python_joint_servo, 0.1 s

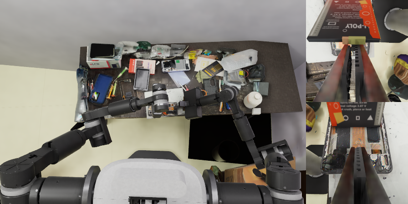R joints -76 69 67 -101 66 84 -63, 411 -117 34, -2 71 -71, 100 4 1, 0. L joints -122 -111 161 -88 -25 117 6, 396 -7 98, 2 4 -100, -100 -3 -2, 4. Camera 60 -14 1280, 29 2 -96, 3 -100 -1
right.servo_j([-1.319, 1.204, 1.173, -1.756, 1.155, 1.474, -1.095])
right.gripper.move(0.000)
left.servo_j([-2.125, -1.934, 2.812, -1.538, -0.433, 2.049, 0.105])
left.gripper.move(0.004)

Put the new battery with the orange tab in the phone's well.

right.servo_j([-1.313, 1.205, 1.175, -1.756, 1.156, 1.478, -1.091])
left.servo_j([-2.108, -1.899, 2.814, -1.578, -0.428, 2.047, 0.110])
left.gripper.move(0.000)
